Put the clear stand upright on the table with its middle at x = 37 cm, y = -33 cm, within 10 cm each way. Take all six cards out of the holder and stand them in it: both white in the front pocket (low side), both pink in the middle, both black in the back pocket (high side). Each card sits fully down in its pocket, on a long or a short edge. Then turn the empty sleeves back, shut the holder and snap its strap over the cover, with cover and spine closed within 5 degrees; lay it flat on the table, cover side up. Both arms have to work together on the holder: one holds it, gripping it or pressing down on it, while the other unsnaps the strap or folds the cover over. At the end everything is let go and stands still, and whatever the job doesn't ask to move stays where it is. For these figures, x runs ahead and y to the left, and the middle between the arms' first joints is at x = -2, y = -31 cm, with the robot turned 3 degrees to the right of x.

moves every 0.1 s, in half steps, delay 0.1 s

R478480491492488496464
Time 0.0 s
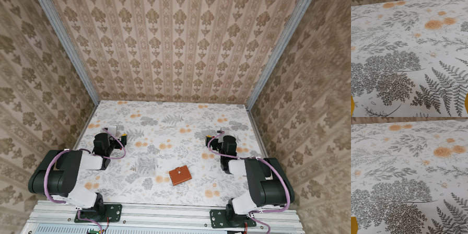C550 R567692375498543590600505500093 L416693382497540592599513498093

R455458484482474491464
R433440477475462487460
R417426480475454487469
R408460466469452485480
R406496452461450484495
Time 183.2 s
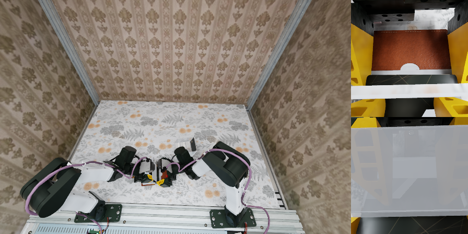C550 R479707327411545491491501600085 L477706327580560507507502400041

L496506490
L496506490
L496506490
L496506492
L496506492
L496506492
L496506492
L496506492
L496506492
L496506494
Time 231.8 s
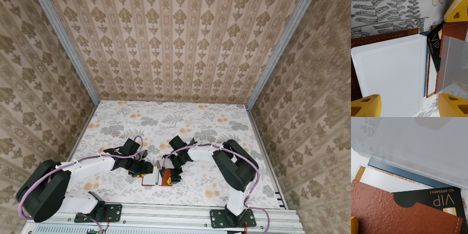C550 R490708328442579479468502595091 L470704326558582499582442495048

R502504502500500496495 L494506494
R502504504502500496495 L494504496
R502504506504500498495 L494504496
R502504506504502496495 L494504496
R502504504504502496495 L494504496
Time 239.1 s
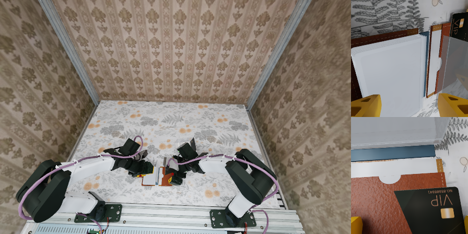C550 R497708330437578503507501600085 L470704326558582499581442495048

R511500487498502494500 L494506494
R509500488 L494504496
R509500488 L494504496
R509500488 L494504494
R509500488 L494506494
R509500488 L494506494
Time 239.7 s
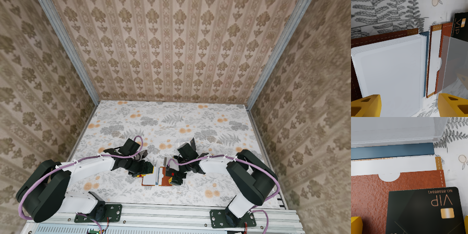C550 R497708330438578505508500600085 L470704326558582499581442495048

R505500488 L494504496
R504500490 L494504496
R504500490 L494506494
R504500490 L494504494
R504500490 L494504496
R504500490 L494504496
R504500490 L494506494
R502500490 L494504496
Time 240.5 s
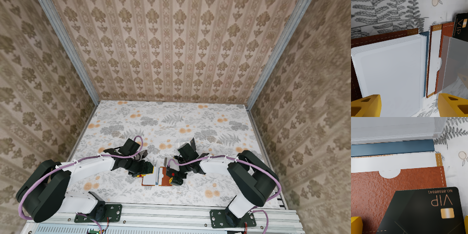C550 R498708329439579505509500600085 L470704326558582499581442495048

R502500490 L494506496
R500500492 L494504496
R500500492 L494504496
R498500494 L494504496
R498500494 L494504496
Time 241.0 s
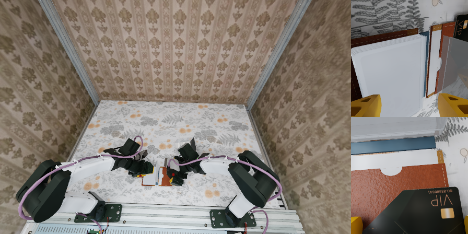C550 R499708329440580505509501600085 L470704326558582499581442495048

R498500494 L494504496
R498500494 L494504496
R498500494 L494506496
R498500494 L494506494
R498500496 L494504494
R498500496 L494506496
L494504496
L494504494
L494506494
L494506496
L494504496
L494504494
L494504496
L494506496
R498500498500498502514 L494504496
R498500498500498502508 L494504496
R498500498500498502506 L494504496
L494506494
L494506494
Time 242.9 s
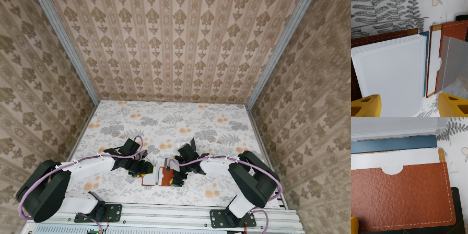C550 R499708329440580505509501600092 L470704326558582499581442495048

L494504496
L494504496
L494504496
L494504496
L494504496
L496504496
L496504496
L496504498
L496504498
L496504498
L496504496
L496504498
L496504498
L496504498
R498494498 L496504496
R498486498 L496504496
R502484498500498510500 L496504496
R504482500501498520500 L496504498
R506480504503498532500 L496504498
R505480512506498542500 L496504498
R505478520506500550500 L496504496
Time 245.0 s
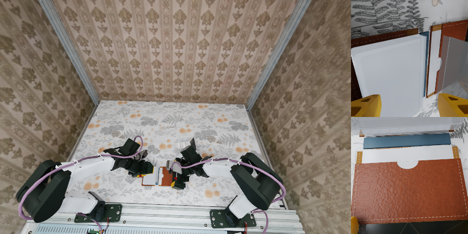C550 R500708325434575502505502600092 L470704326558582499581442495048

R503476522506500552500 L496504498
R503478524506502552500 L496504498
R501480524506500552500 L496504496
R499482526506502542500 L496504496
R497486526503504532500 L496504496
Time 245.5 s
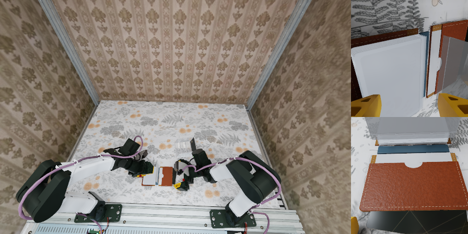C550 R503708324415553500501502600092 L470704326558582499581442495048

R495486528503506520500 L496504498
R495486526501506512500 L496504496
R497488528500508508500 L496504496
R499488528500508506500 L496504498
R499488528500508506500 L496504498
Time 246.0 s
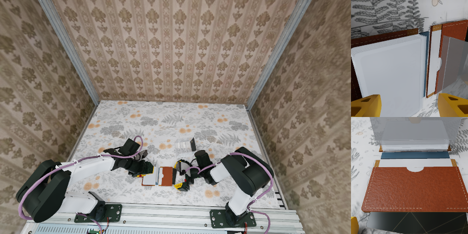C550 R503708324411546499500502600092 L470704326558582499581442495048

R499488528500508506500 L496504498
R499488528500508506500 L496504496
R499488528500508506500 L496504498
R499488528502508506500 L496504496
R499488528502508506500 L496504498
R499490528502508506500 L496504496
R499490528504508504500 L496504498
R499490528504506504500 L496504496
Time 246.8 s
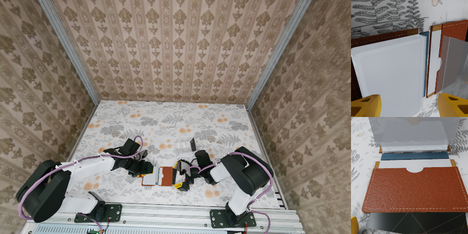C550 R503708324411545499500503600092 L470704326558582499581442495048

R499490526504506504500 L496504498
R499490526504506504500 L496504496
R497490526504506504500 L496504496
R497490526504506504500 L496504496
R497490526504506504500 L496504498
R497490526504506504500 L496504498
R497490526504506504500 L496504498
R497490524504506504500 L496504496
R497490522504506502500 L496504498
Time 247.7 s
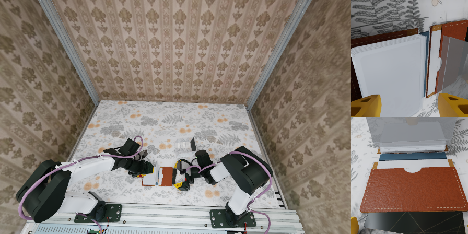C550 R503708325410544500502504600092 L470704326558582499581442495048

R497490518506504502500 L496504498
R497492518506504502500 L496504498
R497492518506502502500 L496504496
R495492516506502502500 L496504496
R495492516506502502500 L496504496
R495492516506502502500 L496504498
R495492516506502502500 L496504498
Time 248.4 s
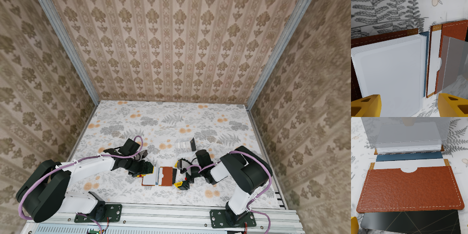C550 R503708325410544501503504600092 L470704326558582499581442495048

R495492514506502502500 L496504498
R495492514506502502500 L496504496
R495492514506502502500 L496504496
R495492514506502500500 L496504496
R495492514506502500500 L496504496
R495492514506502500500 L496504496
R495492514506502500500 L496504498
R497492514506502500500 L496504498
R497492512506502502500 L496504496
R496492510 L496504496
R496494508 L496504498
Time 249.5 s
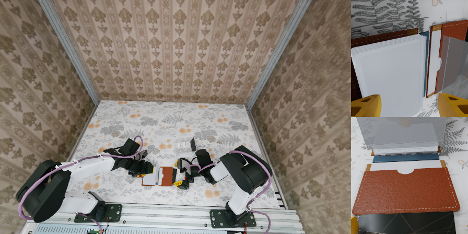C550 R503707326410544502503504600092 L470704326558582499581442495048

R496494508 L496504498
R496494508 L496504498
R496494508 L496504496
R498494508 L496504496
R498494506 L496504498
R496494506 L496504498
R498494506 L496504498
R498494506 L496504496
R498494502504502500500 L496504496
R498494500504506500500 L496504496
R498492496504508502500 L496504498
R498492492504510502500 L496504498
R497492484504510502500 L496504498
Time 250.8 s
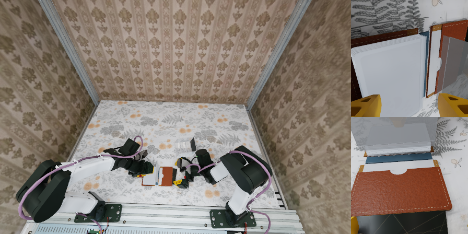C550 R503707328410544505508503600092 L470704326558582499581442495048

R497490482504510502500 L496504496
R497488484504512502500 L496504496
R499488486504512502500 L496504496
R500488490504508502500 L496504498
R500488494504506502500 L496504498
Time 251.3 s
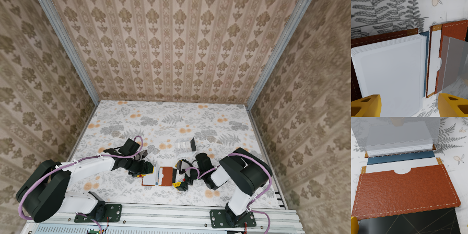C550 R503708326411545511514503599092 L470704326558582499581442495048

R500488494506504502500 L496504498
R500488492506502502500 L496504496
R500488490506500502500 L496504496
R500488490506498502500 L496504496
R500488490506498504500 L496504498
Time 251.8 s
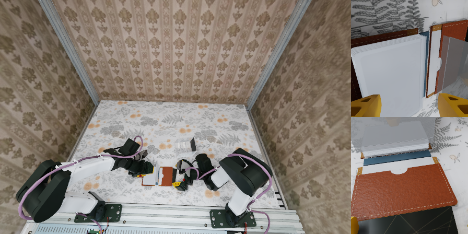C550 R503708326412545513517503599092 L470704326558582499581442495048

R500488490504498504500 L496504498
R500488490504498504500 L496504498
R499490488 L496504496
R499490488504498502500 L496504496
R499490488506498502500 L496504498
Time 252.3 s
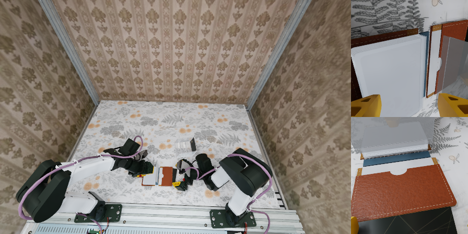C550 R503707326412545514517503598092 L470704326558582499581442495048

R499490488504498502500 L496504498
R499490488506498502500 L496504498
R499490488504498502500 L496504496
R499490488504496502500 L496504496
R499490488504496502500 L496504498
R499490488504496502500 L496504498
R499490488504496502500 L496504498
R499490488504496502500 L496504496
R499492488 L496504498
R499498488 L496504496
R500502490 L496504498
R502504492 L496504496
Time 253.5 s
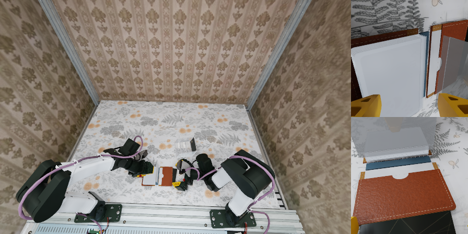C550 R503706326411544514517502599092 L470704326558582499581442495048

R502502492 L496504498
R500502494 L496504496
R500502494 L496504498
R500502494 L496504496
R500502494 L496504498
R500502494 L496504498
R500502494 L496504498
R502502494 L496504496
R502502496 L496504496
L496504496
L496504498
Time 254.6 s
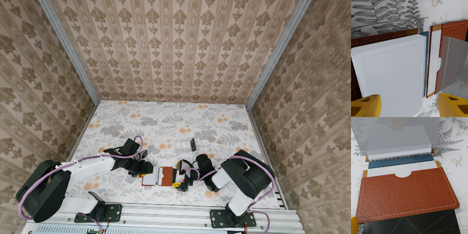C550 R503706325411544513516502599092 L470704326558582499581442495048

L496504498
R500504498 L496504498
R500510498 L496504496
R500514498 L496504496
R498518498 L496504496
R498516498 L496504498
R498510500 L496504498
R498506500 L496504498
R498506500 L496504496
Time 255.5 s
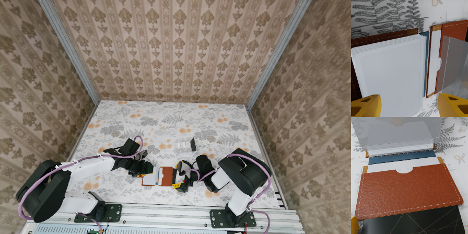C550 R503708325411544513516502599092 L470704326558581499581442495048

R498508500 L496504496
R498508500 L496504496
R498508500 L496504498
R498508500 L496504498
R498508500 L496504498
R500508500 L496504496
R500508500 L496504496
R500508500 L496504498
R500508500 L496504498
R500508500 L496504498
R500506500 L496504496
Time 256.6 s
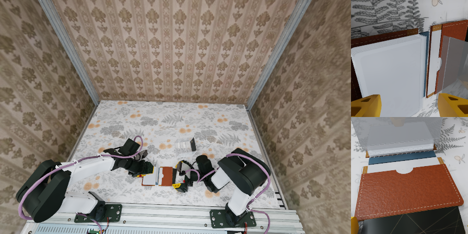C550 R503708325411544513516501599092 L470704326558581499581442495048

R500504500 L496504496
R500504498 L496504496
R500504498 L496504498
R500504498 L496504498
R500504498 L496504498
R500504498 L496504496
R500504498 L496504496
R502504498 L496504496
R502504498 L496504498
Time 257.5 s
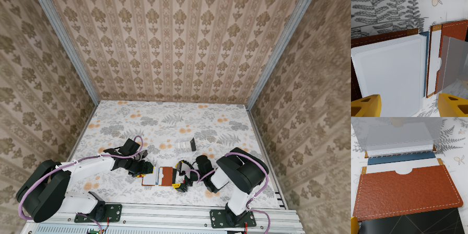C550 R502708325411543514515501599092 L470704326558581499581442495048

R502504498 L496504498
R502504498 L496504498
R502504498 L496504496
R502504498 L496504496
R502504498 L496504498
R502504498 L496504498
R502504498 L496504498
R502504498 L496504496
R502504498 L496504496
R500504498 L496504498
L496504498
L496504498
L496504496
L496504498
L496504498
L496504496
L496504496
L496504498
L496504498
L496504496
L496504496
L496504498
L496504498
L496504496
L496504496
R502502500500502500495 L496504496
R502502500500502500495 L496504498
R502502500500502500495 L496504498
R502502500498502498495 L496504498
R504502500498502498495 L496504496
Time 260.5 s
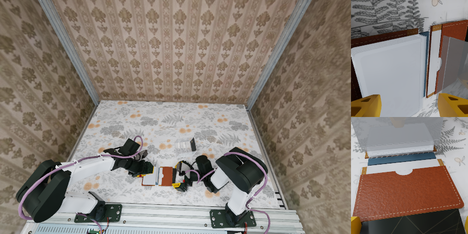C550 R502708325411543513515500599085 L470704326558581499581442495048

R504502500498502498495 L496504498
R504502500500502500495 L496504498
R502500500500502500495 L496504498
R504502500498502498508 L496504496
R504502500 L496504498
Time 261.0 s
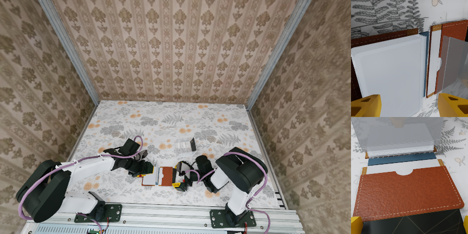C550 R502708325411543513515500599084 L470704326558581499581442495048

R504502500 L496504496
L496504496
L496504496
L496504498
L496504498
L496504498
L496504498
L496504496
L496504496
L496504496
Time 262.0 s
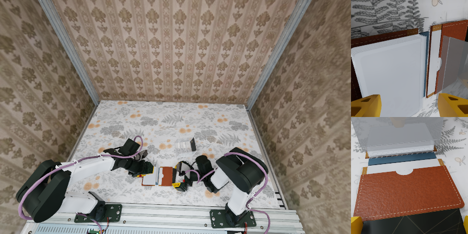C550 R502708325411543513515501599084 L470704326558581499581442495048

L496504498
R500494500 L498494498
R500486500 L498484500
R498480498 L498484502
R498476498 L498484502
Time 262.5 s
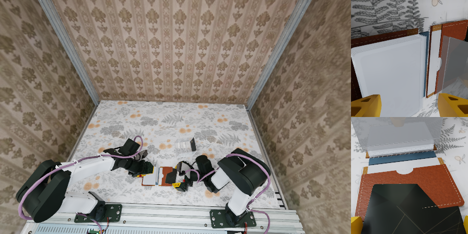C550 R503708324411544513516502599084 L470704326558581499581442495048

R494476500 L498484500
R492478502506496506500 L500484500
R490480504508496508500 L500484502
R488480507510496508500 L498484502
R488480507510496508500 L498484502
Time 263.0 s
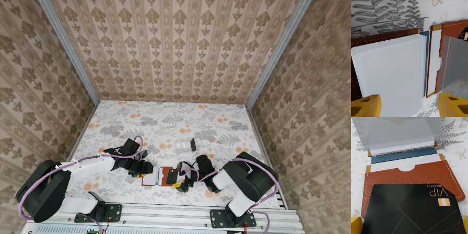C550 R504707324413547513518505598084 L470704326558582499581442495048

R488478507510496508500 L498484502
R488480507510496508500 L500484502
R488480507510496508500 L498484502
R488480507510496508500 L500484502
R488478507510496508500 L502484504
R488480507510496508500 L504484504
R488480507510496508500 L504486506
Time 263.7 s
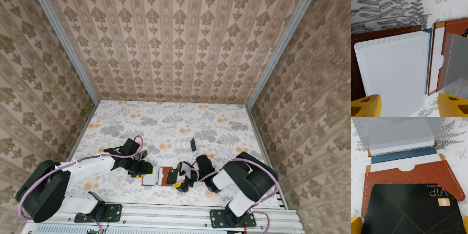C550 R504707324413547513518505598084 L469704325556583498582443496048

R488480507510496508500 L504484506
R488480507510496508500 L504484506
R488480507510496508500 L504484506
R488480507510496508500 L504484506
R490480506510496508500 L504484506
R492480508510498508500 L504486508
R492482508508498506500 L508486510504500496500
R494484508508498506500 L511486512506500494500
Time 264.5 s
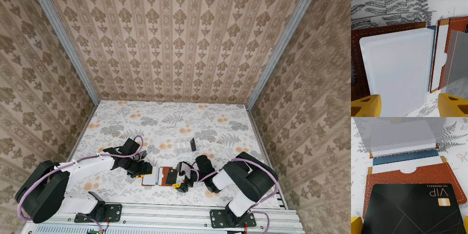C550 R503707323412546513517504598084 L468704324554584497584445498048

R494484506508498506500 L513486511506502494500
R494484508508498506500 L513486511506500494500
R494484508508498506500 L513486511506500494500
R494484508508498506500 L513486513506500494500
R494484508508498506500 L513486511506502492500
R494484508508498506500 L513486511506502492500
R494486506506498506500 L513486513508502492500
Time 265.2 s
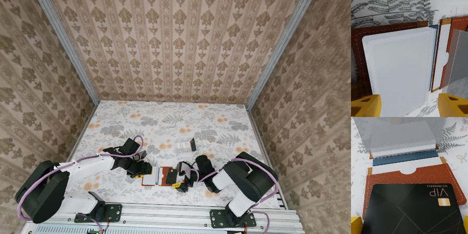C550 R503706323412546513517504599084 L468704324554584497584446498048

R496488506506498504500 L515486511508502492500
R496490504 L515486511506502492500
R496492502 L513486511506502492500
R496492502 L513486513508500492500
R498470502 L515478511508502492500
R498446502 L515472511506502492500
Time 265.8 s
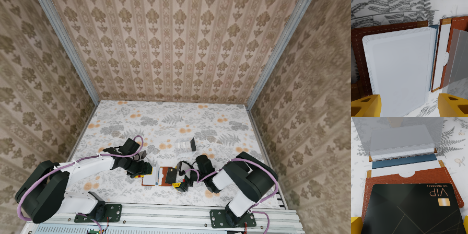C550 R503705324412545514517502599084 L468704324554584497584446498048

R500430500 L509464514508502492500
R502434496 L507456516508502490500
R506448496490498494500 L497462516510502490500
R510458496488498491500 L485470517510502490500
R521470511485496477500 L493492514510504490500
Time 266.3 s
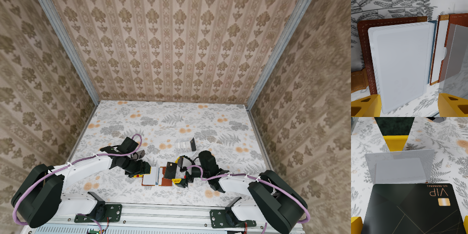C550 R502690325410539517517496599084 L466701324553585497585447499048

R529476525486492465500 L506508510508506490500
R542486540488490452500 L514510505508508490500
R554500538486488447500 L514508505506508490500
R562518533481486439500 L519502511507506488500
R567530531479486435500 L519500511507506488500
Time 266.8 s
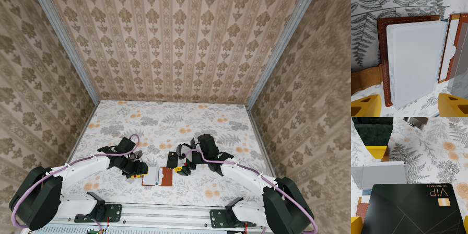C550 R505679335417554515512492599084 L463702323552585497586448500048

R571528531479488433500 L519500511507506488500
R575520529481488435500 L519500511507506488500
R579520530483488435500 L519500511507506488500
R584520532483488435500 L519500511507506488500
R590526534481488433500 L519500511507506488500
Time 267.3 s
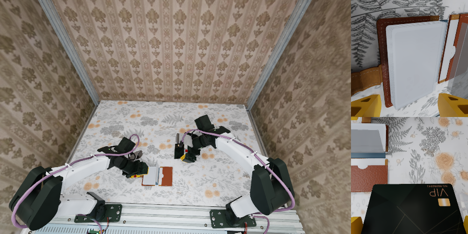C550 R513677348439578509504492600084 L463702324552585497585448499048

R596530534481488433500 L519500511507506488500
R596532532481488437500 L519498511505504488500
R593530524479490441500 L516496509504504490500
R583526514480490449500 L512494507504502492500
R574524507480492455500 L510494506502502494500
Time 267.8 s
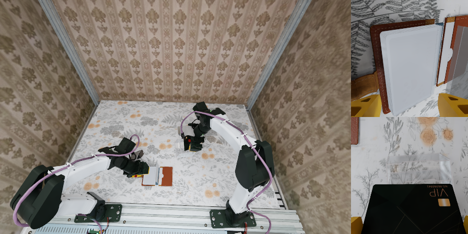C550 R524679362468595506495493600084 L464702324554584498584446496048

R566522499482494461500 L508494504
R560520497482496465500 L508496504
R550516492483496471500 L508496504
R542516490483498479500 L508496504
R536518488483500483500 L508496504
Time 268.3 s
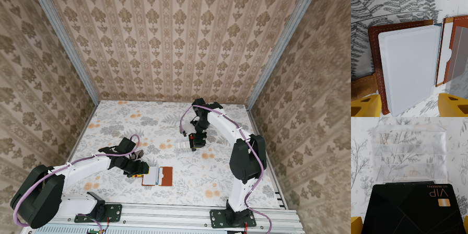C550 R529680365481598504491494599084 L464702324554584498584446496048

R532518489483500487500 L508494504
R528518491483500487500 L506496504
R526518491483500489500 L504496504
R526518491483502489500 L504496502
R526518489483502489500 L502496502
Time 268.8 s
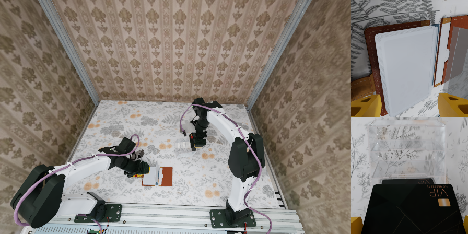C550 R530680366482598504491495599084 L465702325555583497583444496048

R524518489483502489500 L502496502
R524518489485502489500 L502496504
R524518491485502489500 L502496504
R524518491485502489500 L502496504
R522518493485502489500 L502496502
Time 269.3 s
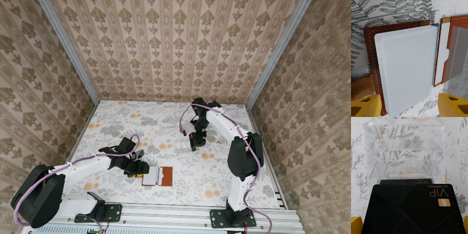C550 R529681367483598503491495599084 L465702325556583497583444496048

R522518491486502491500 L502496504
R524516489486502491500 L502496504
R523514487486502491500 L502496504
R523514487486502491500 L502496504
R523514487486502491500 L502496504
R523514487486502491500 L502496504
R523514487486502491500 L502498504
